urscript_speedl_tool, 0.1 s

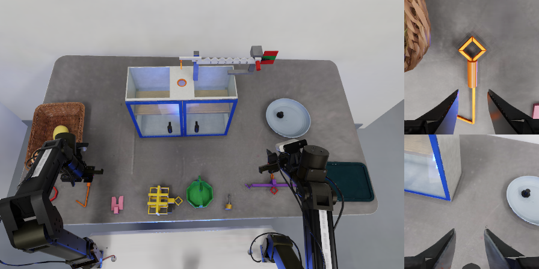R 265 751 295, -22 66 72, 96 0 29, 30. L -387 952 245, 1 100 -9, 100 -1 0, 30. Camera 1002, 4 91 42, 100 -5 0

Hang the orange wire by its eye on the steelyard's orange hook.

speedl(in_tool([0.000, 0.000, 0.000, 0.00, 0.00, 0.00]), a=5) # right
rq_move(161) # right
speedl(in_tool([0.014, -0.002, 0.038, 0.01, 0.05, 0.00]), a=5) # left
rq_move(170) # left
